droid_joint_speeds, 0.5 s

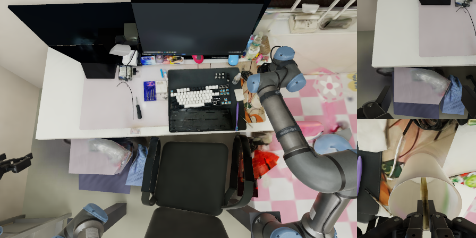R joints -82 -131 -66 -91 89 -7, 682 -519 104, -30 -7 -95, 25 -97 0, 8. L joints -45 -54 -111 -84 71 41, 375 538 429, 48 1 -88, -1 -100 -2, 87. Camera 310 -30 1156, 24 -1 -97, -3 -100 0

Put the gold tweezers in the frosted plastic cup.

[0.00, -0.01, -0.02, 0.04, 0.00, 0.02, 0.73, 0.00, 0.00, 0.00, 0.00, 0.00, 0.00, 0.00]
